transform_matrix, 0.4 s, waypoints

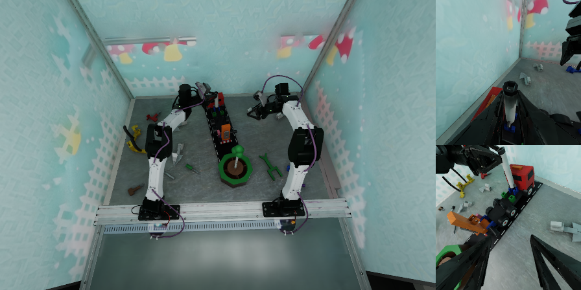R 477 -180 168, 31 72 -62, 77 -57 -28, 61. L 594 19 179, 47 -87 -15, -88 -47 -1, 21. Camera -148 6 953, 48 0 -88, -2 -100 -1
right matrix: 0.559 0.768 0.312 0.477 0.387 -0.575 0.721 -0.180 0.733 -0.282 -0.619 0.168; gripper: 0.061
left matrix: 0.065 -0.883 0.465 0.594 -0.139 -0.470 -0.872 0.019 0.988 -0.008 -0.154 0.179; gripper: 0.021

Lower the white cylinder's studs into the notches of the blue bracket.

right matrix: 0.558 0.768 0.313 0.477 0.386 -0.575 0.722 -0.180 0.735 -0.282 -0.617 0.168; gripper: 0.060
left matrix: 0.071 -0.883 0.465 0.593 -0.141 -0.470 -0.871 0.019 0.987 -0.004 -0.158 0.171; gripper: 0.000
